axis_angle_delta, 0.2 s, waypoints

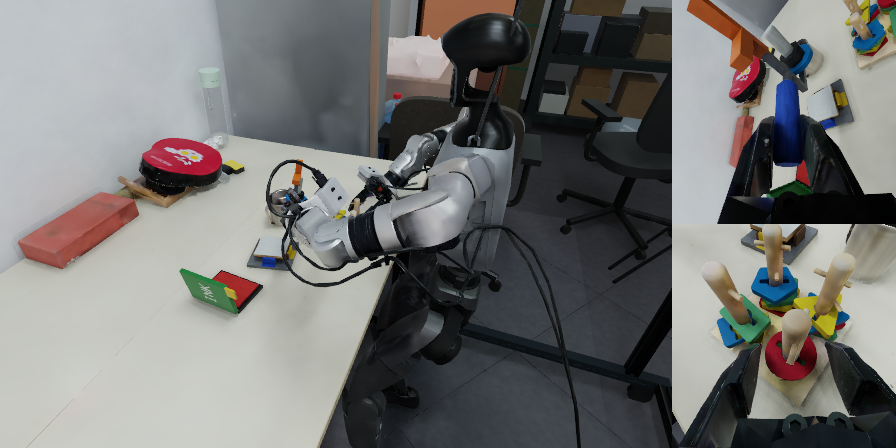R 238 -55 47, 54 57 -62, 73 -69 1, 53. L 295 194 193, 59 -71 -38, -59 -6 -81, 20. Camera -16 792 627, 28 -77 -57, -94 -35 0

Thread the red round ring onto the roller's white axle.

right position: -0.2 0.2 -0.6; rotation: 0.61 0.52 0.60 0.5; gripper: 5.1
left position: 0.0 0.0 0.0; rotation: -0.01 -0.02 1.00 0.1; gripper: 0.8
